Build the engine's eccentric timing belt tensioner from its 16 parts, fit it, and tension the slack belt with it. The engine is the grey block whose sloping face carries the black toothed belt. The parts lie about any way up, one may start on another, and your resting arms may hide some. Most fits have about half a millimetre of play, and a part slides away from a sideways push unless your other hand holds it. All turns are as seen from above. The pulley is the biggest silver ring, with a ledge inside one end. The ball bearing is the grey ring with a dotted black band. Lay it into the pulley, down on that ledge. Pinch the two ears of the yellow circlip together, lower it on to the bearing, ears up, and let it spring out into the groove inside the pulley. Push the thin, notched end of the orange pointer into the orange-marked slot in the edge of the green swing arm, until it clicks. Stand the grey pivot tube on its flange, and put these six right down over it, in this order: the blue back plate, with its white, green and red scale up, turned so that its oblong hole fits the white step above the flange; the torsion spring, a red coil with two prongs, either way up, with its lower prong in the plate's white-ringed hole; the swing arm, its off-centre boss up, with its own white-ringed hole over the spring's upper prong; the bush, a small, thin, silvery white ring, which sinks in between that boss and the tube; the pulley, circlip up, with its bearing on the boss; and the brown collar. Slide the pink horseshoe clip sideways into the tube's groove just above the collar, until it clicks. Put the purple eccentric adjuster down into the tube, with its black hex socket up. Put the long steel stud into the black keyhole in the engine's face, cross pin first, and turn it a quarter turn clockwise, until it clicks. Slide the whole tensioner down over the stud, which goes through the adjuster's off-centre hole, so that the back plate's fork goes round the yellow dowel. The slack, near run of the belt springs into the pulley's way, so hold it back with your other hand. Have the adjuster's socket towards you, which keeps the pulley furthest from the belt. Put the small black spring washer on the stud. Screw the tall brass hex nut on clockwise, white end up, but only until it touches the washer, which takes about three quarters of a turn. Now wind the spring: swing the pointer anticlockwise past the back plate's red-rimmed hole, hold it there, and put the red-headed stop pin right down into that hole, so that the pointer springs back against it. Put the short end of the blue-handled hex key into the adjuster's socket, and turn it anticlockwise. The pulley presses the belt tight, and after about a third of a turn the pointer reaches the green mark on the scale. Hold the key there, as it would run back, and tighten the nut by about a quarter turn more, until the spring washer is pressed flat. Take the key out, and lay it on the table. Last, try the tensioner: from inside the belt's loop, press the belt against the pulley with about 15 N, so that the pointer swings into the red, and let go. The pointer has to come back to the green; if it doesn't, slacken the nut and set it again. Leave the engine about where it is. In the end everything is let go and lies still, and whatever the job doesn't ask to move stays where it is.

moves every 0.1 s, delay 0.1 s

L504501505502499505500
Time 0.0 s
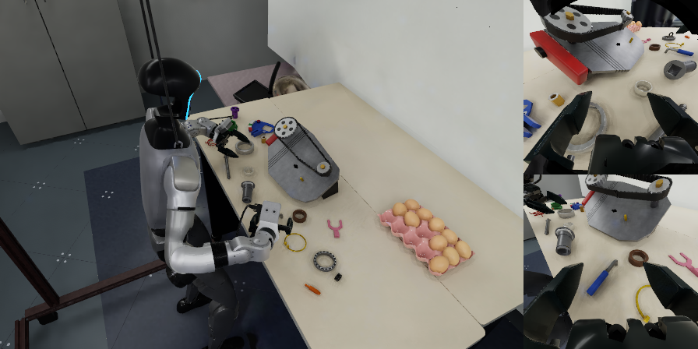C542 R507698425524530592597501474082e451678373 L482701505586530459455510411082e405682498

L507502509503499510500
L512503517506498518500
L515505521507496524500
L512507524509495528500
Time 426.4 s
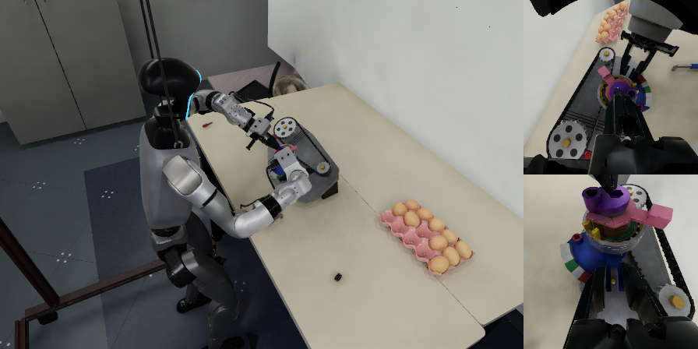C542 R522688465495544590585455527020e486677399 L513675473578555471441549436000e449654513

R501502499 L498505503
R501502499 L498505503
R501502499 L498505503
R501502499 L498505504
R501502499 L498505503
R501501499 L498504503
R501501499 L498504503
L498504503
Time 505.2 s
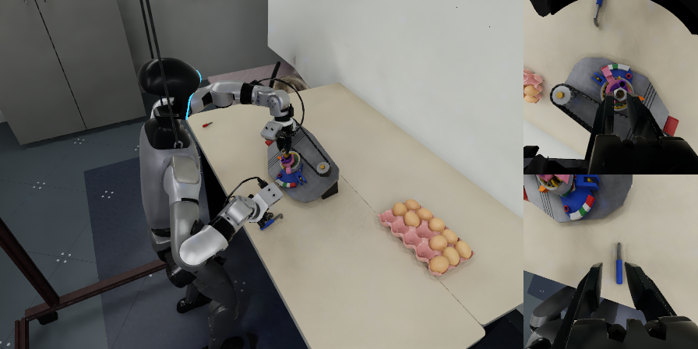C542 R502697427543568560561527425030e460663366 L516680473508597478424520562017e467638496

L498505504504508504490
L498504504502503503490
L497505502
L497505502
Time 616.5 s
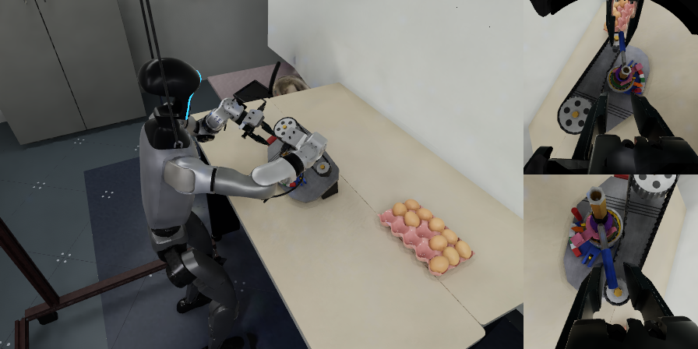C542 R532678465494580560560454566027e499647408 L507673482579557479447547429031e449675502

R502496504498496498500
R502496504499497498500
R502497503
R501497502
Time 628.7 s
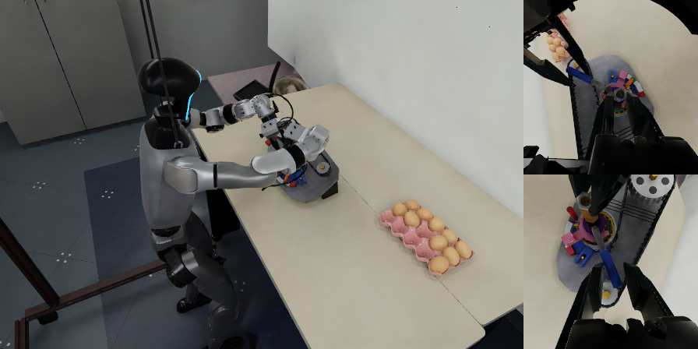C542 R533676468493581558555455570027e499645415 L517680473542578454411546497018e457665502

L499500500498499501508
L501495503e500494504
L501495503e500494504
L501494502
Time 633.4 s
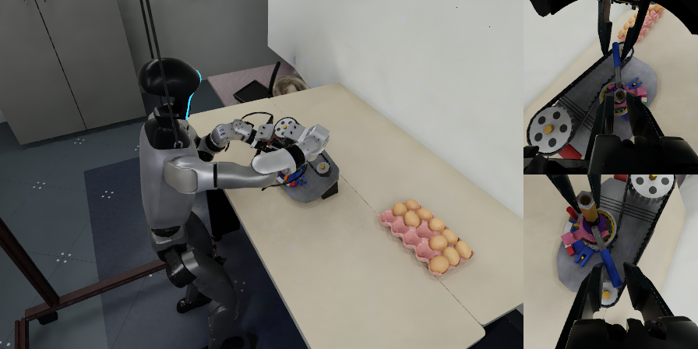C542 R533676468493581558555454570027e499645415 L517679474588546487465544418017e451683487

L500502498506517505490
L500502498507518506490
L500502498507518507490
L500502499507517506490
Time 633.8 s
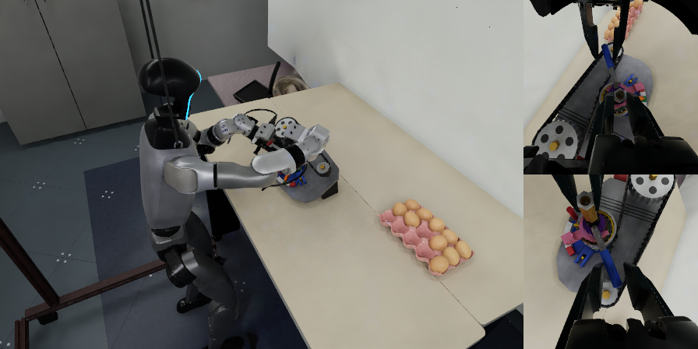C542 R533676468493581558555454570027e499645415 L517679473581553474446549431017e451679494

L500502499507517506490
L499502499506516506490
L499502499506515506490
L499502499505513505490
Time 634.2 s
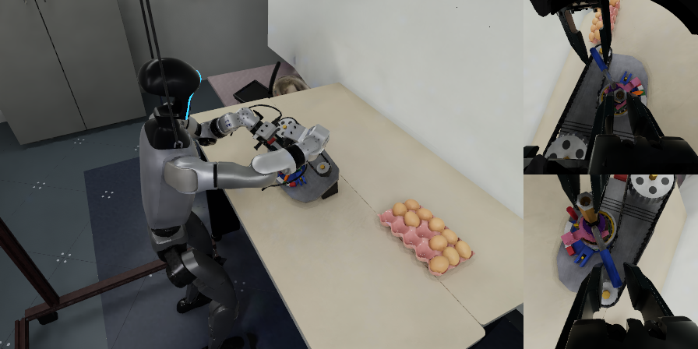C542 R533676468493581558555454570027e499645415 L517679473572560465432551448017e452675499

L500502499504512505490
L500501499502508504490
L500501499500504503490
hold
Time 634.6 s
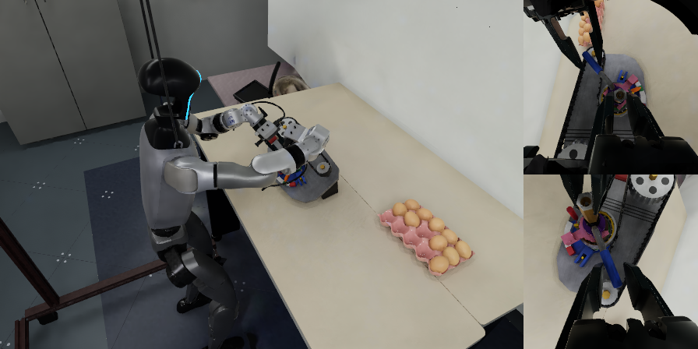C542 R533676468493581558555455570027e499645415 L517680473566564461425551458017e452673501

hold
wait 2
L500501500501505503490
L499502500503510504490
L499502499505514505490
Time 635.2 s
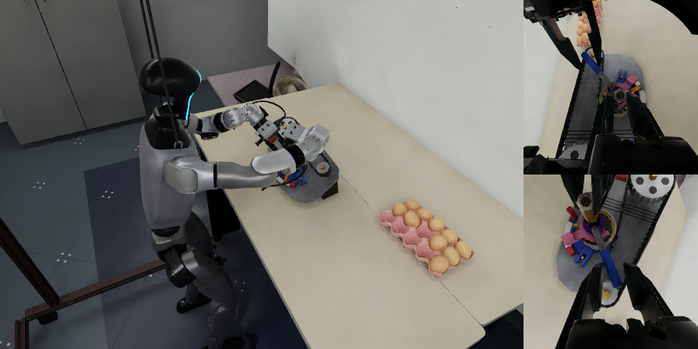C542 R533676468493581558555455570027e499645415 L517680473564566460423551461017e453671502

L499502499506515506490
L499502499507516507490
L499502499506517507490
L499502500505515506490
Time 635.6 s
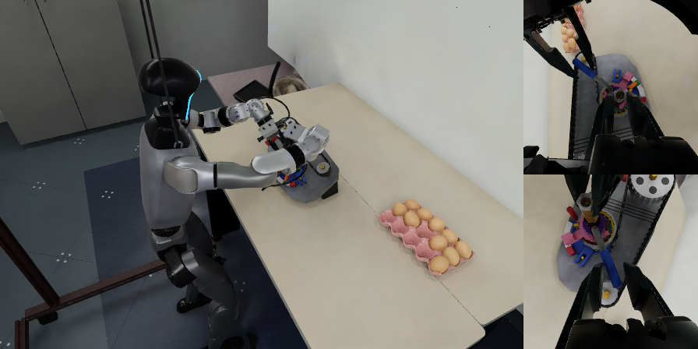C542 R533676468493581558555455570027e499645415 L517680473552573456415549481017e455667503

L499502500504514505490
L499502500502508504490
L500502500500503503490e501493503
Le500495503
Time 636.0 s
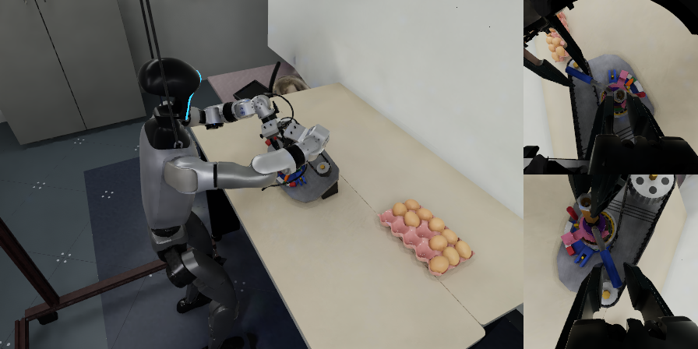C542 R533676468493581558555455570027e499645415 L517680473542578454411546498017e457663504

hold
L500501500497499501490
L500501500497499501490
L500501500497499501490
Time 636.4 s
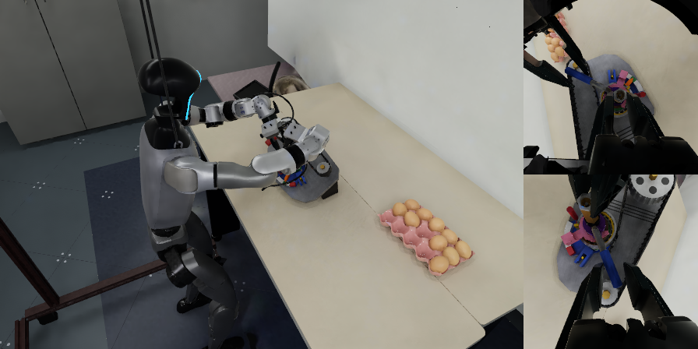C542 R533676468493581558555455570027e499645415 L517680473542579455411546498017e457662504

L500501500497499501514
L499500499498499502511
L499500500498499502508
L501495501
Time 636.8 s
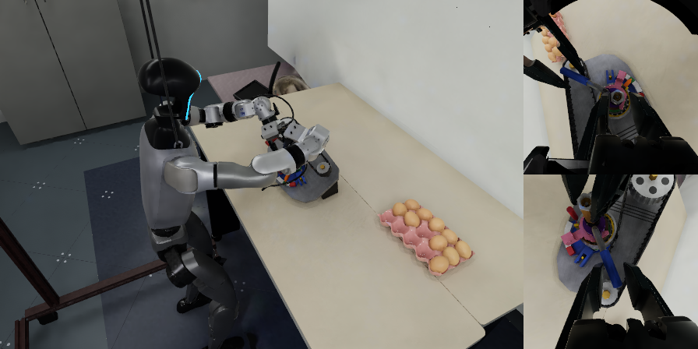C542 R533676468493581558555455570027e499645415 L517682472541579454411545498028e457663504

L501494501
L501494501
L501494501
L501494501
L501494501
L501495501
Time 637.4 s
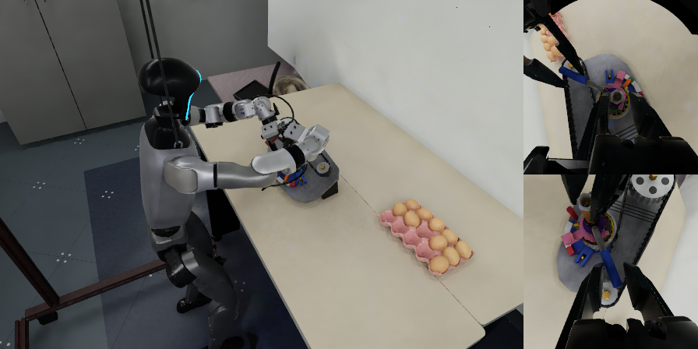C542 R533676468493581558555455570027e499645415 L517681472540579454410544498028e457663504

L502496502
L501498501
L501498501
L501498501
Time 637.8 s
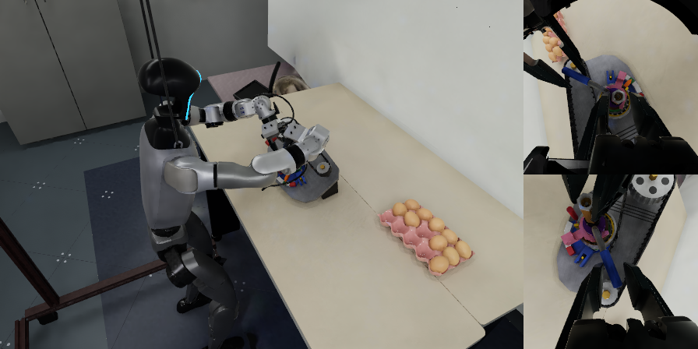C542 R533676468493581558555455570027e499645415 L517681472541579453410544497028e456663504

L501498501
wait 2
L501499501497494498500
L501499501494489496500
L501499500490480493500
L502497501488474491500
L502495501487470490500
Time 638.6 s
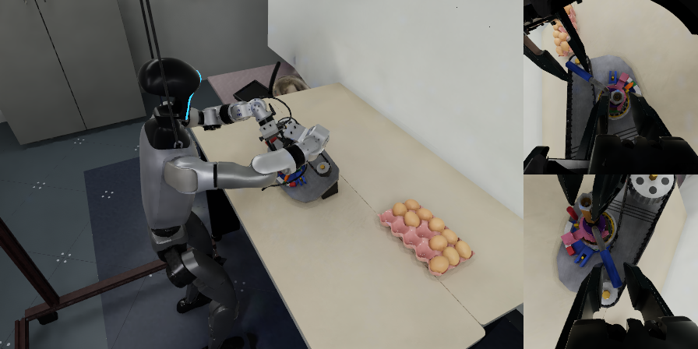C542 R533676468493581558555455570027e499645415 L517681472554571454416547474028e454668503

L502495502486469490500
L502496503486468490500
L501497504486468490500
L500498505488470491500
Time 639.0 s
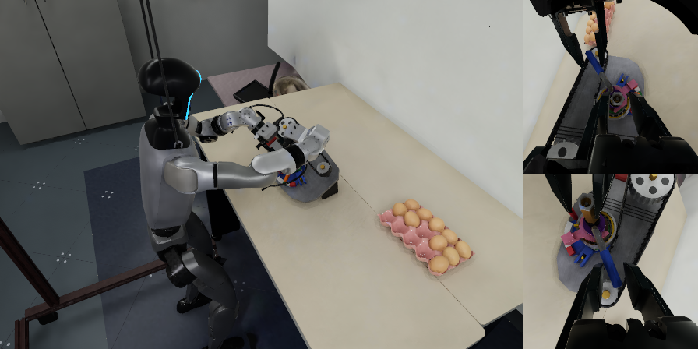C542 R533676468493581558555454570027e499645415 L518680472576556467438548437028e452676497

L500499506489472492500
L500500505492477494500
L499500505494482495500
L499500503497490497500
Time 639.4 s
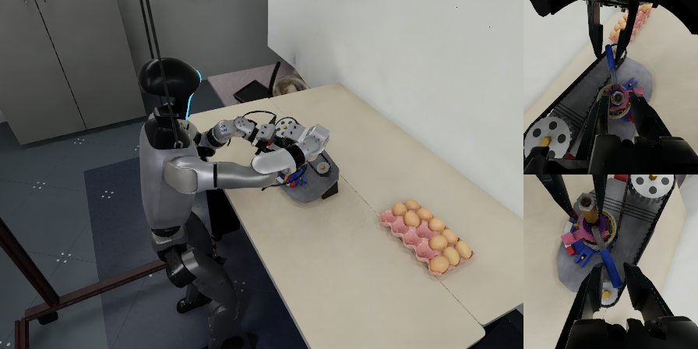C542 R533676468493581558555454570027e499645415 L518679473586547483461542418028e452681490

L498501501500495498500
hold
L498501498
L499501497
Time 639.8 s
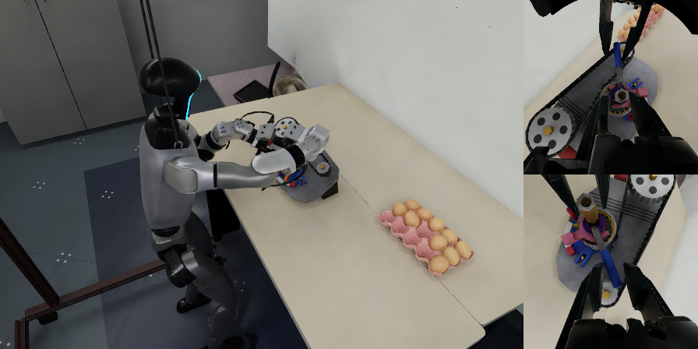C542 R533676468493581558555454570027e499645415 L518679474588545488467542415028e451682487

L499501497
L499501497
L499501497
L499501497
L499501497
L499501497
L499501498
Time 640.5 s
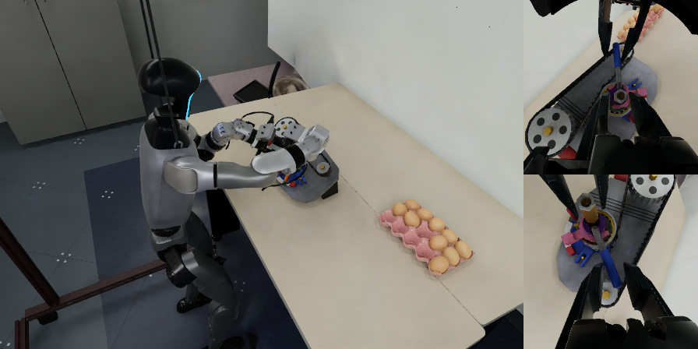C542 R533676468493581558555454570027e499645415 L518679474588545488467542415028e451683487

hold
hold
L499501499500501500472
L499501500500500500472
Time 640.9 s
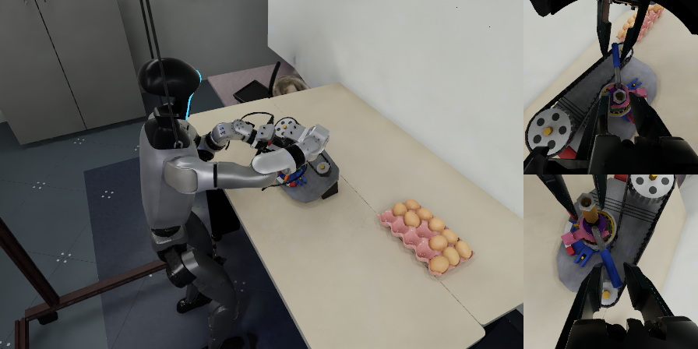C542 R533676468493581558555454570027e499645415 L518679474589545489468543416023e451683487

L499501499500501500483
L499501499499501501483
L499501499499501501483
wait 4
L500501499502504502490
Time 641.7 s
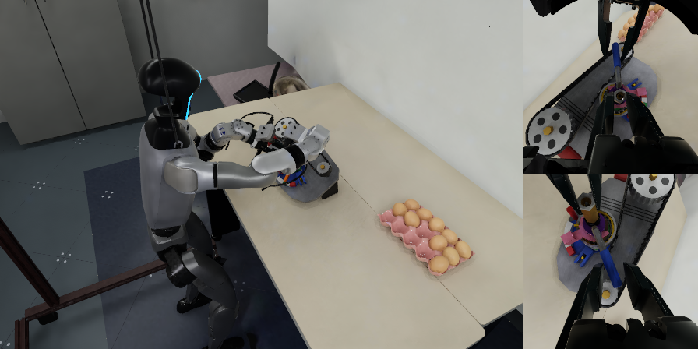C542 R533676468493581558555454570027e499645415 L518679474589545489468543415017e451683487

L500501498504508503490
L500501498505512503490
L500502498506513504490
L500501499506513504490
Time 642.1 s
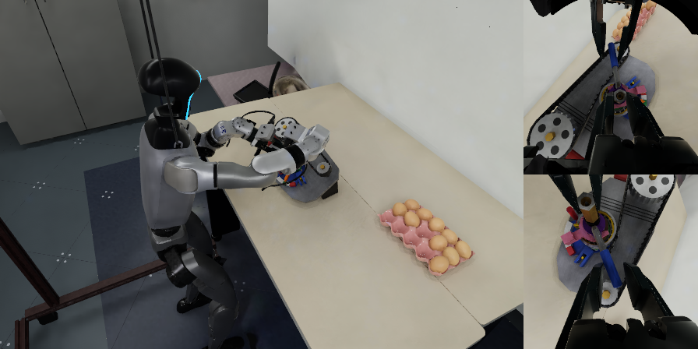C542 R533676468493581558555455570027e499645415 L518679474586548483459545421017e451681491

L501502499506513504490
L500502499505513504490
L500502499505513504490
L500502499505512504490
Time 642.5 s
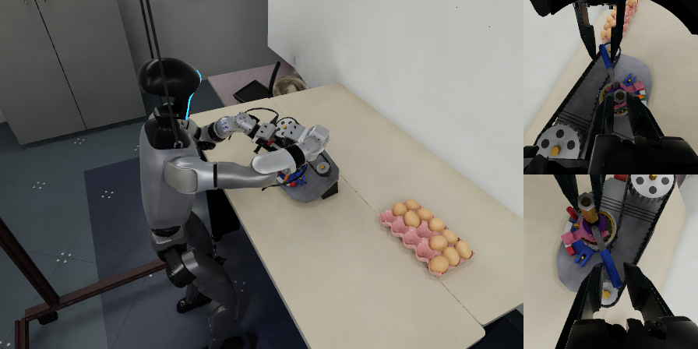C542 R533676468493581558555455570027e499645415 L518679473580553474445549432017e451678496

L500502499505511504490
L500501499503507503490
L501501499501504502490
L501501500
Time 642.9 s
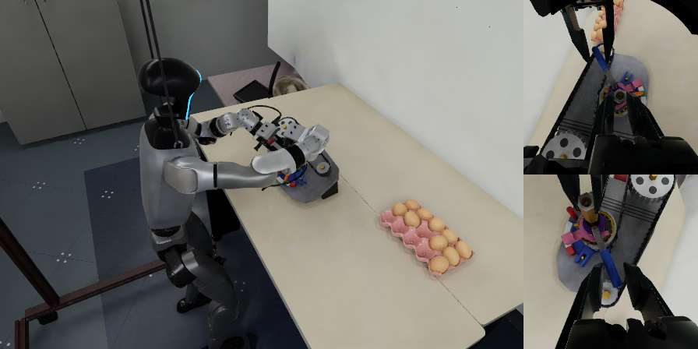C542 R533676468493581558555455570027e499645415 L518680473575558468437550441017e452675499

hold
hold
hold
L500501500501504502490
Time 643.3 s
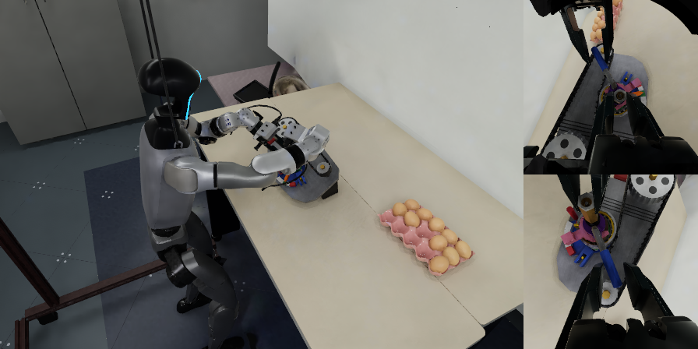C542 R533676468493581558555455570027e499645415 L518680473575558468436550441017e452675499

L500502500503507503490
L500502499505511504490
L500502499505512504490
L500502499505513504490
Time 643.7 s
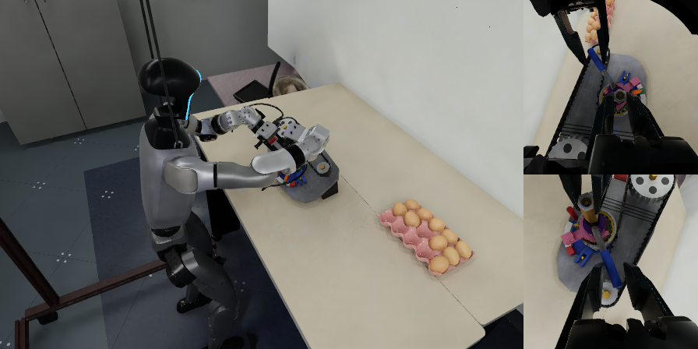C542 R533676468493581558555455570027e499645415 L518680473570561464430550449017e452673501

L500502499505513504490
L500502499505512504490
L500502499505511504490
L500502500503507503490
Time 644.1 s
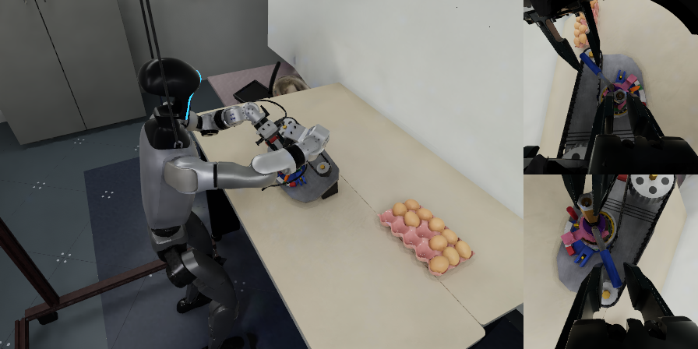C542 R533676468493581558555455570027e499645415 L518680473561567458421550465018e453670503

L500502500501503501490
hold
hold
hold
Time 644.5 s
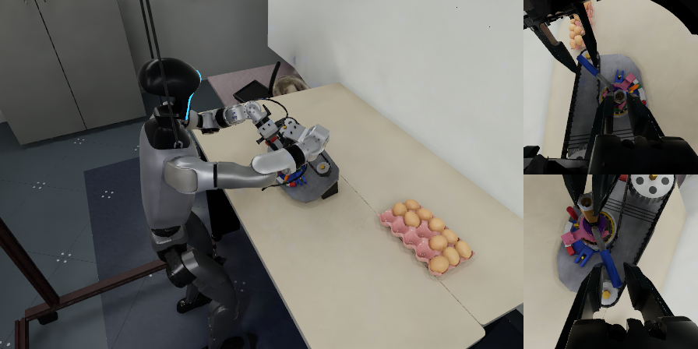C542 R533676468493581558555455570027e499645415 L517680473559568458420550468018e453668504

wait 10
L500502500501504502490
L500502500503507503490
L500502500504511504490
L500502500505512504490
L500502500505512505490
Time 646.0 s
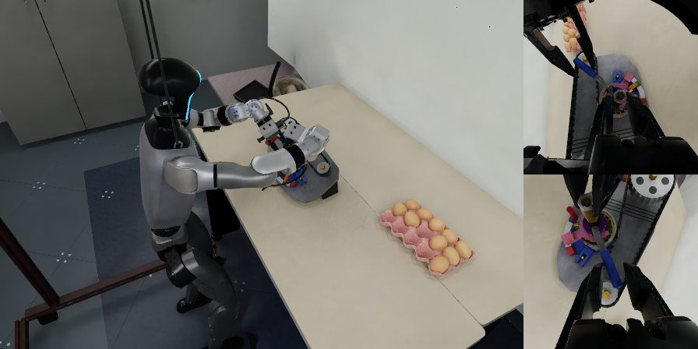C542 R533676468493581558555455570027e499645415 L517680473554572456416549478019e454666504

L500502500505512505490
L500502500504511504490
L500502500504510503490
L500502501502506502490
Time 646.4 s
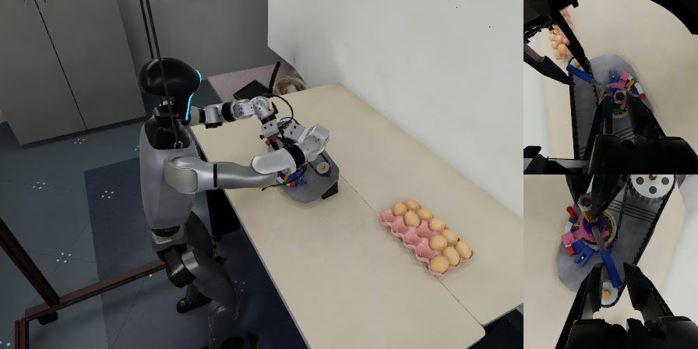C542 R533676468493581558555455570027e499645415 L517680472543578454411546495019e456663504

L500502501500503502490
hold
hold
hold
